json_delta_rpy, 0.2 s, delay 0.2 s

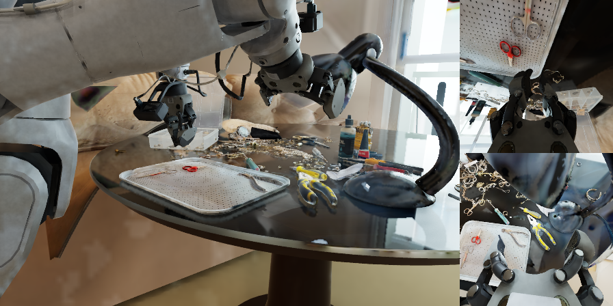R 350 -339 161, 77 23 -59, 28 -96 -2, 121. L 287 -24 60, 11 0 -99, -36 93 -4, 12. Camera -97 -686 198, 62 76 -21, 78 -63 1

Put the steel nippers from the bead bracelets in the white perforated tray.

{"left": {"position": {"x": 25.7, "y": 13.5, "z": 0.0}, "rotation": {"roll": -0.9, "pitch": -0.9, "yaw": 4.0}, "grip": 0.09}}
